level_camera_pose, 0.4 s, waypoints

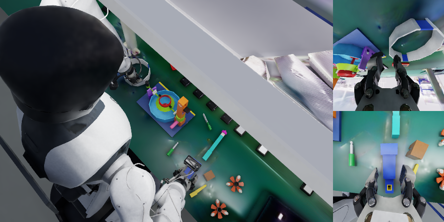R 101 1081 90, 38 80 46, 78 -1 -63, 63. L -155 1045 567, 24 97 9, -34 0 94, 27. Camera 1131, 0 94 35, 100 0 0
R525770272538580546578499437063 L461761392524597509466500594027

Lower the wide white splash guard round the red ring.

R525770272538580546578499437064 L464772394525596510465500594027
